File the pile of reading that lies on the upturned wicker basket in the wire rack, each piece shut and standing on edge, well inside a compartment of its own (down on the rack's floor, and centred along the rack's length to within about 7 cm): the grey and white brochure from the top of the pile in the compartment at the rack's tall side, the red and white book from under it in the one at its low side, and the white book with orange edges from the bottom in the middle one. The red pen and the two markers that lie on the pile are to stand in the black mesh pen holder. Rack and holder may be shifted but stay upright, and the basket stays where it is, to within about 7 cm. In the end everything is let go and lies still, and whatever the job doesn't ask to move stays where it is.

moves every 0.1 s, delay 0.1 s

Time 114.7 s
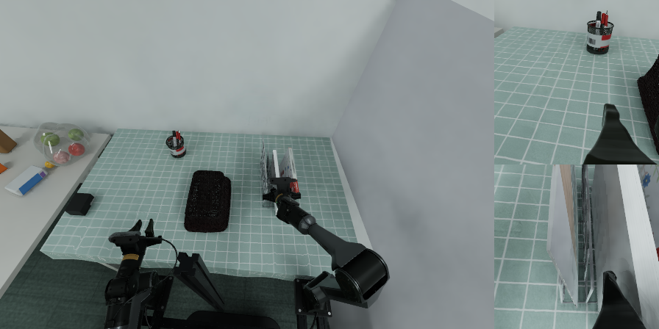C552 R541688365500566575600496503031 L415685329492522597600502508034

R500482480
R501474472
R501470468
R502470466
R502474471
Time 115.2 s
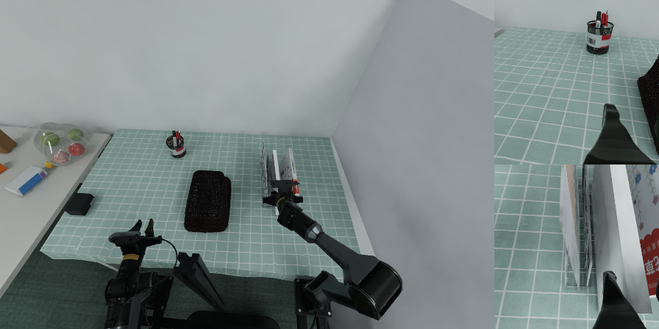C552 R541681356500567574600497503031 L415685329492522597600502508034

R502477478
R501483488
R500488495
R499491498
R498491499
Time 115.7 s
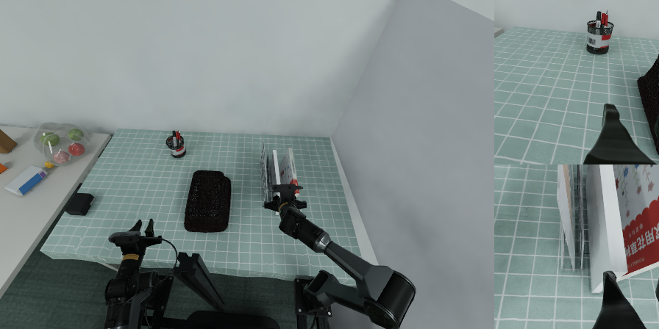C552 R542677349502568574600496502031 L415685329492522597600502508034

R498491500
R499491500
R499493500
R500496500
hold
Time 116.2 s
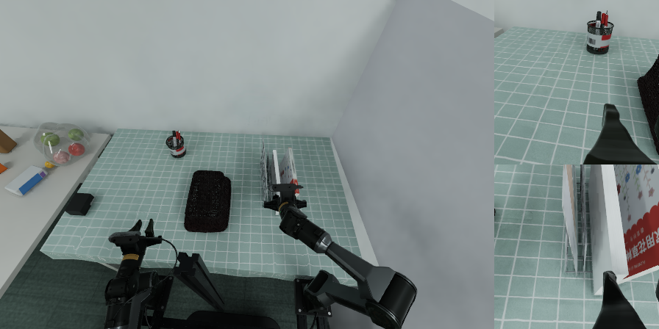C552 R541675349500567575600497503031 L415685329492522597600502508034

hold
hold
hold
hold
hold
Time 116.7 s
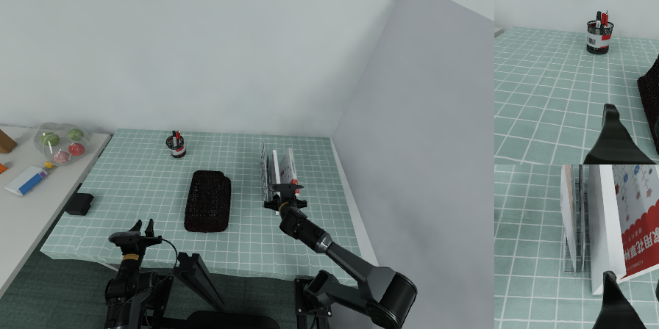C552 R541674349501567575600496502031 L415685329492522597600502508034

hold
hold
hold
hold
hold
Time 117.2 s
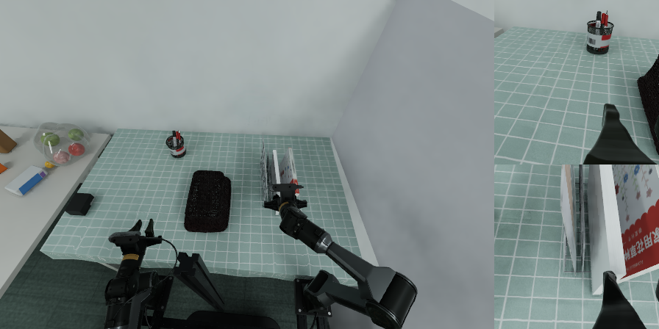C552 R541674349501567575600496502031 L415685329492522597600502508034

hold
hold
hold
hold
hold
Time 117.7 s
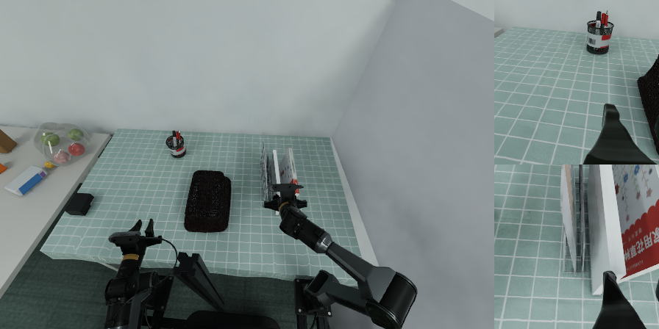C552 R541674349501567575600496502031 L415685329492522597600502508034

done
